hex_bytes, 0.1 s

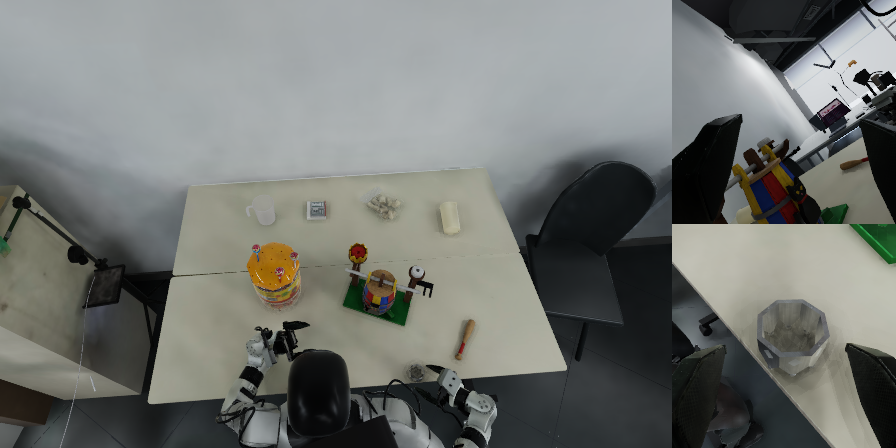R 253 1127 243, -73 43 53, 59 1 81, 66. L -65 972 307, 86 -51 -6, 31 61 -73, 66. Camera 1159, 0 82 57, 100 0 0

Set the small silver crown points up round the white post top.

80580A82680E8077F62F4800800800800800800306
